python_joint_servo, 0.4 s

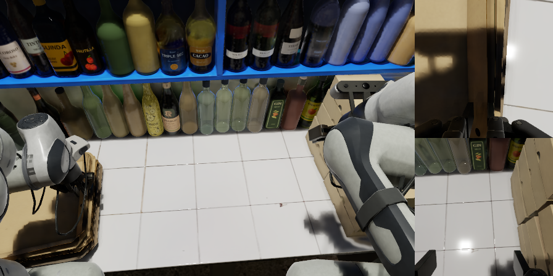R joints -5 -64 -6 -162 -1 125 -9, 348 -349 395, 46 1 -89, 1 -100 -1, 87. L joints 8 -11 6 -161 2 150 0, 361 394 117, 0 0 -100, 21 -98 0, 19. Camera -110 -21 962, 64 -1 -77, -2 -100 0
right.servo_j([-0.087, -1.114, -0.104, -2.826, -0.018, 2.180, -0.156])
right.gripper.move(0.087)
left.servo_j([0.148, -0.184, 0.102, -2.810, 0.039, 2.614, 0.004])
left.gripper.move(0.019)

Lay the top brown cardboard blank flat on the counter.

left.servo_j([0.145, -0.153, 0.103, -2.807, 0.031, 2.640, 0.008])
